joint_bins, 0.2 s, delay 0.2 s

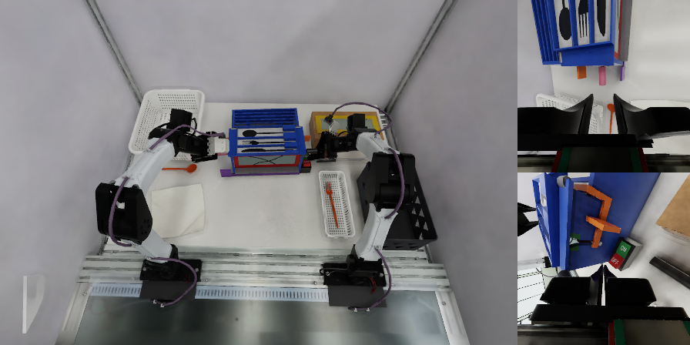R joints -2 116 82 -33 -54 -2, 415 -180 96, 26 81 -53, 35 -59 -73, 0. L joints -9 92 75 -42 30 76, 382 191 161, 36 -58 -73, -92 -7 -39, 39. Camera -171 2 960, 51 2 -86, 3 -100 0

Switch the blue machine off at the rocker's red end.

128 128 127 130 129 128 0 128 128 127 129 128 128 115
